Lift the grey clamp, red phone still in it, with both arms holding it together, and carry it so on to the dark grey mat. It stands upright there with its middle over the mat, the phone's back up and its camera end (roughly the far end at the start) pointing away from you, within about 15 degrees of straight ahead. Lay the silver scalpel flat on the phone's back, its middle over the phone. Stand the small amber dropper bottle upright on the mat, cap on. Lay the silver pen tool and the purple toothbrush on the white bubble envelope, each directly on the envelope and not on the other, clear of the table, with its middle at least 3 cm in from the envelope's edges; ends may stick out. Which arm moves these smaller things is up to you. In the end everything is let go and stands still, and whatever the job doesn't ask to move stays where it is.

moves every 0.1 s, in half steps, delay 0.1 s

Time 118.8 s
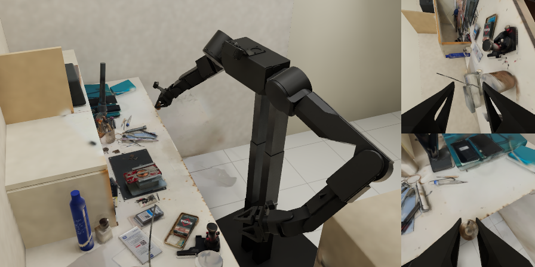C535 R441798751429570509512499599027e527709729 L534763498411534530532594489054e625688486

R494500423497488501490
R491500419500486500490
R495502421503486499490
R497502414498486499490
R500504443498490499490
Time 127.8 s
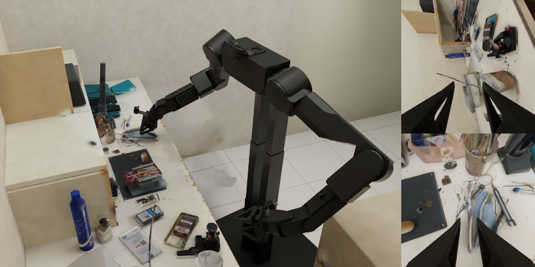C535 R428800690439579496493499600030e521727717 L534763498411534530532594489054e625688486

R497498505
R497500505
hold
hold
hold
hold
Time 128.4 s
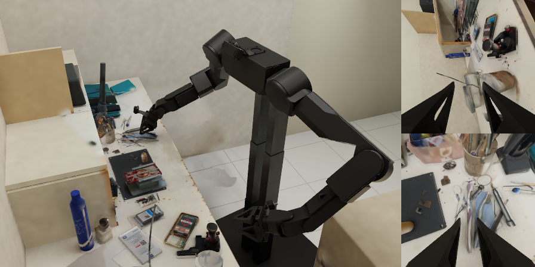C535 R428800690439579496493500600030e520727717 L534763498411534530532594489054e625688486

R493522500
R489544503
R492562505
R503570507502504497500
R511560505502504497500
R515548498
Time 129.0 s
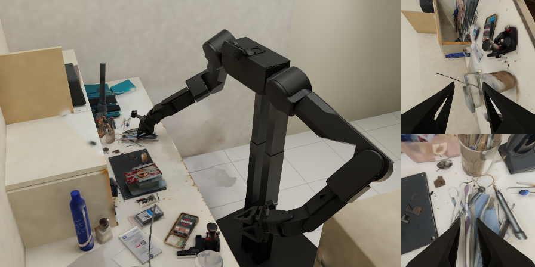C535 R423809691437578496494500600030e516730714 L534763498411534530532594489054e625688486

R513526498
R508514498
R508508495
R508508495
R508508495501498498470
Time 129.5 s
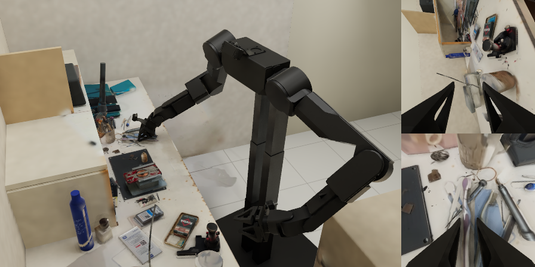C535 R424812692438578497495500600030e515732712 L534763498411534530532594489054e625688486

R508508495501498498469
R508506495501500498484
R508506495499500497485
R506506494498500499485
R506482494
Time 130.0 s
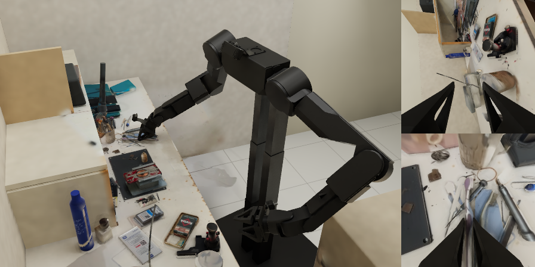C535 R424812692438578497494499600016e516732712 L534763498411534530532594489054e625688486

R505460496
R502440497
R501430503
R495448504
R490466505
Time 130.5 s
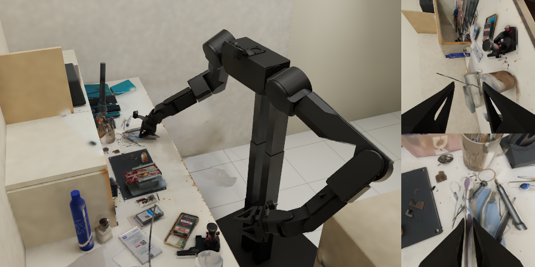C535 R426806690440580497494500600016e519730714 L534763498411534530532594489054e625688486

R493482507
R495486509
R495486509
R495486509
R497488508
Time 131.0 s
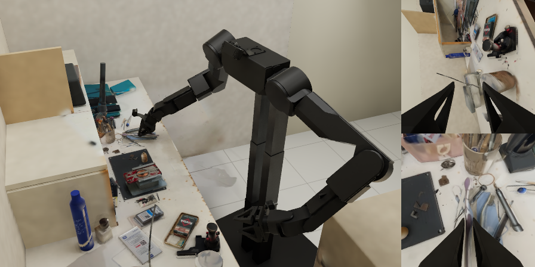C535 R425804690439579496494500600016e519729715 L534763498411534530532594489054e625688486

R500494504
hold
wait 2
R503472483500498500490
R505442465500496500490
R506424426500486504490
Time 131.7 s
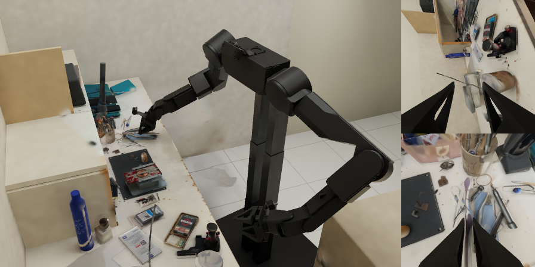C535 R427800690440580498494499600016e519728716 L534763498411534530532594489054e625688486

R504424399499480506490
R509450395498478503490
R512476404498480503490
R508490415501484503490
R500490436498488503490
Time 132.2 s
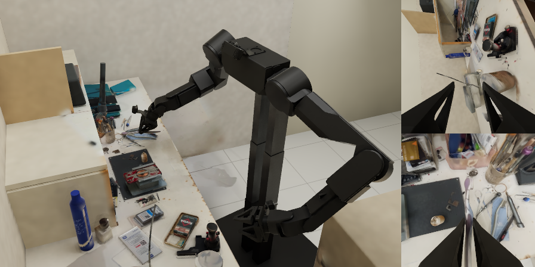C535 R430789672441580491482498598016e519727717 L534763498411534530532594489054e625688486

R498490428495488504490
R505498423496486502490
R508498404496484502490
R502496428496488502490
R500494427495488504490
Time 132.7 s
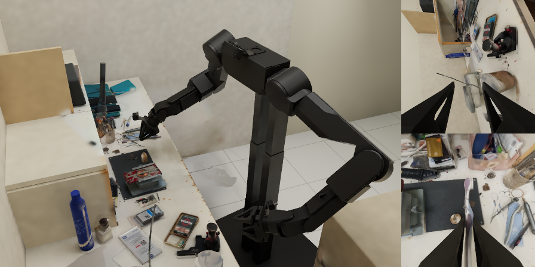C535 R432789657442580484471498596016e516731713 L534763498411534530532594489054e625688486

R502496424498486503490e488532467
R507494405496484502490
R502494428494490501490
R501492430496488502490
R502494424498486503490
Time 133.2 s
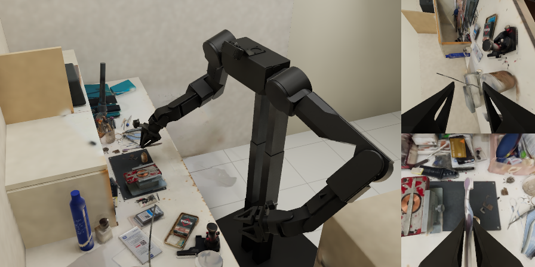C535 R435789643445580478462499592016e513736708 L534763498411534530532594489054e625688486

R505494404495484504490
R503492427496488502490
R501492430496488502490
R501492423498486503490
R505494404496484502490
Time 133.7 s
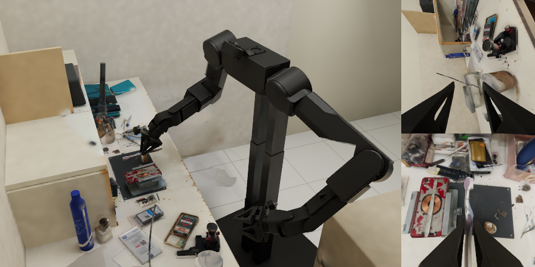C535 R437789628447580473452499588016e509740702 L534763498411534530532594489054e625688486

R504496429496488502490
R502496436498488503490
R502498428501486503490
R504496406496484502490
R500498432496490502490
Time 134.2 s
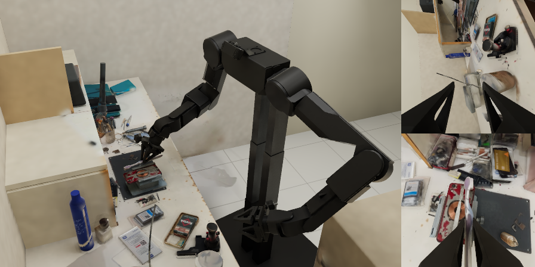C535 R440788611450579465442500581016e505744694 L534763498411534530532594489054e625688486

R502504440500490500490
R502506433503488502490
R501500411499484502490
R500500432497488501490
R497502440501490503490e486516451
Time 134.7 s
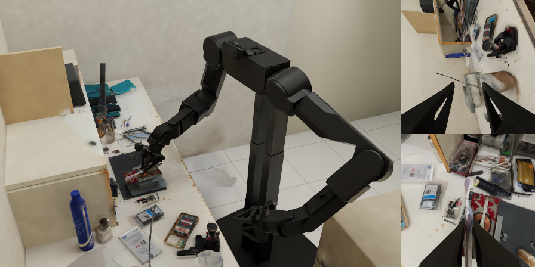C535 R443788596455579459433501575016e501748684 L534763498411534530532594489054e625688486

R501504430502488501490e484518443
R506500407498486499490
R498496431499490502490
R496500439501490503490
R500504432503486502490
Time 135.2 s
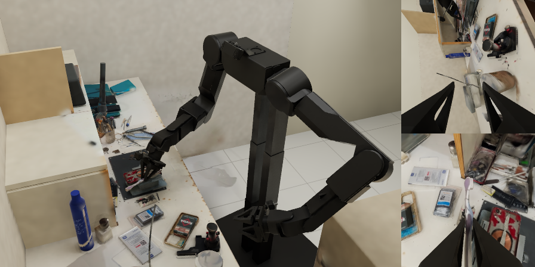C535 R445788582459579455427501568016e497751674 L534763498411534530532594489054e625688486

R502500409501484503490
R496496430498490503490
R497500437501490503490
R498504431502488501490
R496498411501486503490
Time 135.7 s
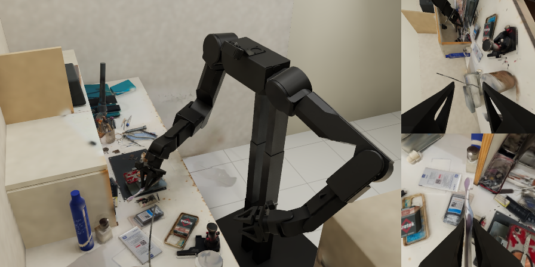C535 R447789568464579451420501560016e493752664 L534763497411534530532594489054e625688486

R497494430499490502490
R495498436501490503490
R497504430503486502490
R496498411501484503490
R496492427498490503490
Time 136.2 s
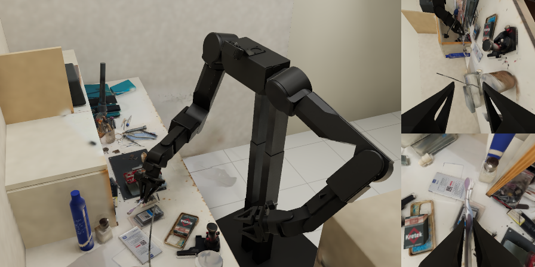C535 R447789552469580448414501552016e488752652 L534763497411534530532594489054e625688486

R496500434502490501490
R498510431502488501490
R493504413501486503490
R497498432502490501490
R497514440502492501490
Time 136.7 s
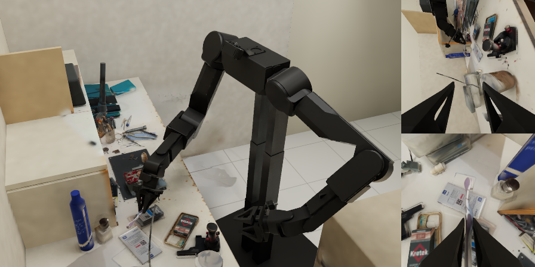C535 R448789536474579444410500543016e483749638 L534763497411534530532594489054e625688486

R500528439502490501490
R501532437504492500490
R499520441502492501490
R497510463
R495516478
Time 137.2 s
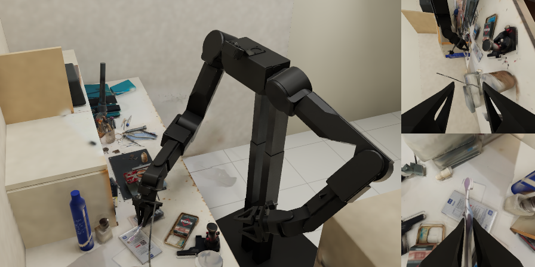C535 R449795525477579443407500537016e481746627 L534763497411534530532594489054e625688486

R495518478
R498518473
R498508473
R497506479
R495506481501496503490
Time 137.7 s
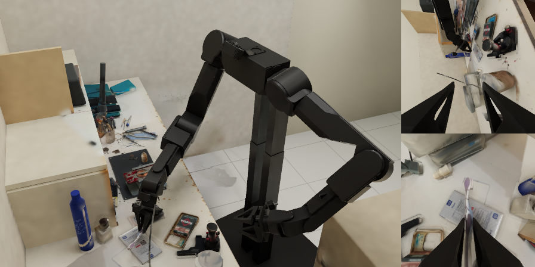C535 R449800522478579443407501538016e480744622 L534763497411534530532594489054e625688486

R497506479e481480474
R496504476e479478473
R493502481502496504490
R491500488
R494496487
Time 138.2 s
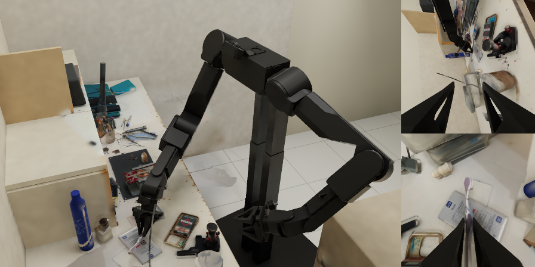C535 R449803521478580443407500536016e479742620 L534763497411534530532594489054e625688486

R496488483
R497486482
R497486482
R497486482
R497490486
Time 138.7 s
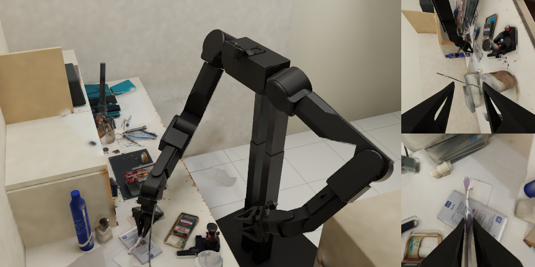C535 R449803520478580443407500536016e478742619 L534763497411534530532594489054e625688486

R498498496
R499504502
hold
hold
hold
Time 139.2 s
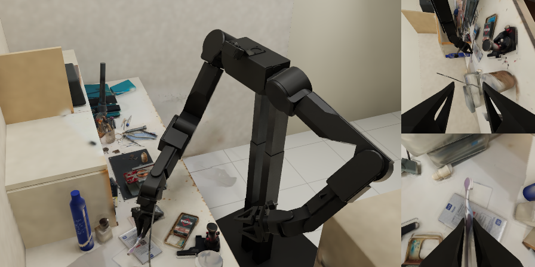C535 R448802519478579443407500536016e478741618 L534763497411534530532594489054e625688486

hold
R500516500
R501528498
R502534504
R505530503
R501522503
R500518500501498503490
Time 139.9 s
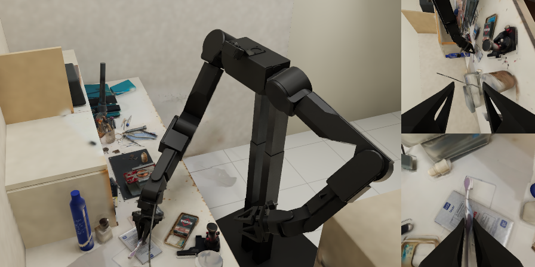C535 R449807519478579443407500536016e478741616 L534763497411534530532594489054e625688486

R500514500
R502516501
R500516500
R500514500
R500508500
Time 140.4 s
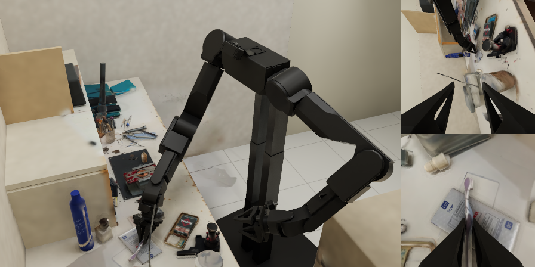C535 R449811519478579442406500535016e478740614 L534763497411534530532594489054e625688486

Re492492495
Re492494497
R494500501
R492502505
R491502506
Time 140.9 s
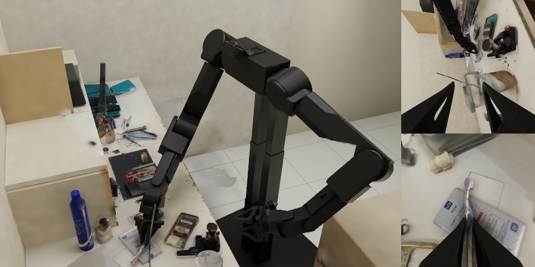C535 R450812518479579442406500534016e478739613 L534763497411534530532594489054e625688486

R495500504
R496500502
R496500502
R496500502
R496500502
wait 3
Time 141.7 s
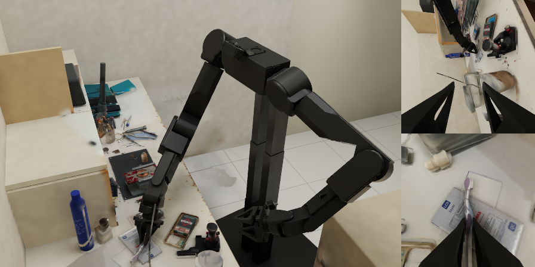C535 R450812518479579442406499534016e478739613 L534763497411534530532594489054e625688486

hold
R500500500500500500514
R500500500500500500512
R500500500500500500510
hold
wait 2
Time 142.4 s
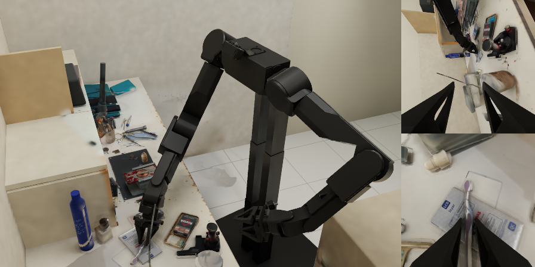C535 R450812518479579442406499534026e477739614 L534763497411534530532594489054e625688486

R500470504
R497438508
R500404519493502500500
R516402536494502499500
R522434551492502497500
R514460561492504497500
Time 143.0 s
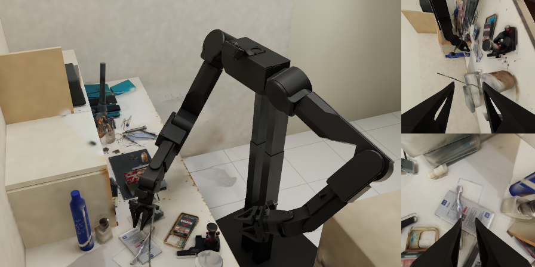C535 R445795525475580445407497537026e475741625 L534763497411534530532594489054e625688486

R513480567495506497500
R516492546
R516500546498502496500
R512500557498506496500
R509506576498508496500
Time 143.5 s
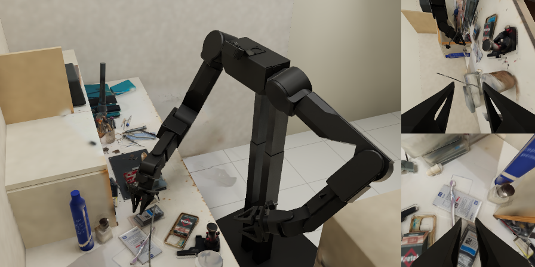C535 R443789538472578445409497542026e475745640 L534763497411534530532594489054e625688486

R511514558500504496500
R512508552500504496500
R511500554498506496500
R511506573498508496500
R511516558500506496500
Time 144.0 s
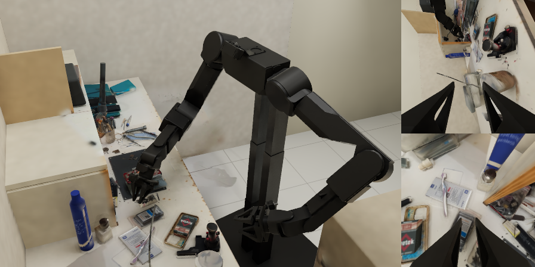C535 R441789553468578446412497548026e477746653 L534763497411534530532594489054e625688486

R512510552499504497500
R512502557498506496500
R510506575498508496500
R508514559500506496500
R512510552500504496500
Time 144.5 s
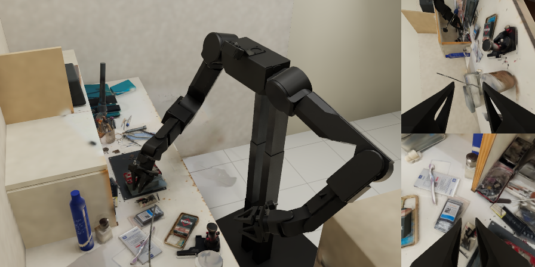C535 R439790569465578449416497554026e480745667 L534763497411534530532594489054e625688486

R512502557498506496500
R509506576499508497500
R511512558
R512508550499504497500e529500541
R510504556497506498500e533498546
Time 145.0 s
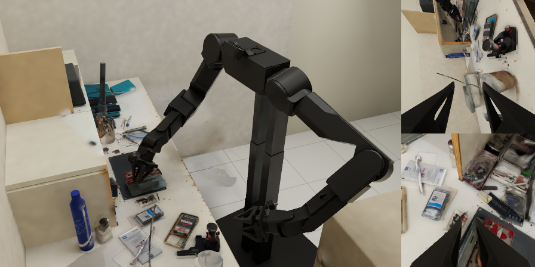C535 R436790583461578452419497559026e483743679 L534763497411534530532594489054e625688486

R510510575498508496500
R512512557500504496500
R507506554501506498500
R510504556498506496500
R512510576499508494500
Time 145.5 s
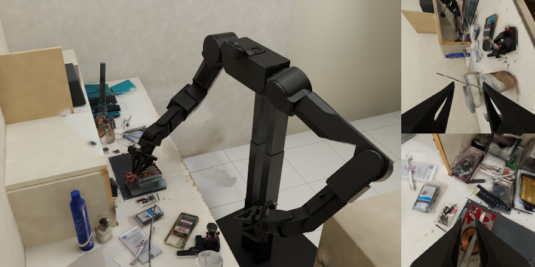C535 R435789596458577452423498564026e488741689 L534763498411534530532594489054e625688486

R507512561502506497500
R510508553501504498500
R510504556498506496500
R510510579500508496500
R507510556
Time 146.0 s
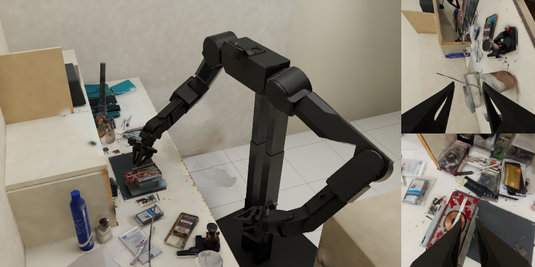C535 R433789612455577455428499569026e491735699 L534763498411534530532594489054e625688486

R509508550502504497505
R509506557498506496505
R509510581500508496500
R511512558502506497500
R508510552502504497500e524486526
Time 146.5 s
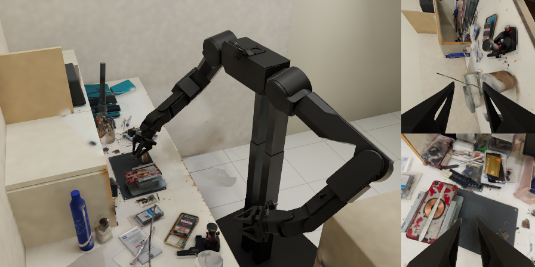C535 R430789627452577458433498574030e495729708 L534763498411534530532594489054e625688486

R508510559499506497500
R506516581500512496500
R512516561503506495500
R505514560503506495500
R505516569500508496500
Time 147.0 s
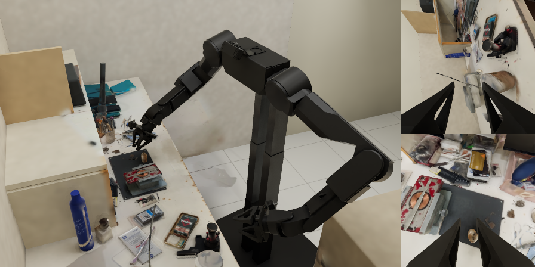C535 R429788639449576459436499577030e499723715 L534763498411534530532594489054e625688486

R504522592505510496500
R508522571506508494500
R507520565503508495500
R505516569500510496500
R503520594506512494500
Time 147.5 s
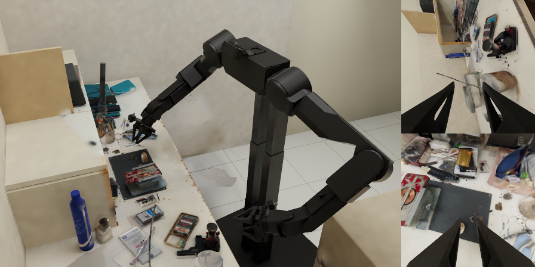C535 R426788652447575462441499581030e501718720 L533763498411534530532594489054e624688486

R507520568504508493500
R507518565503508495500
R505516571500508496500
R505518595503512495500
R504518573505510496500
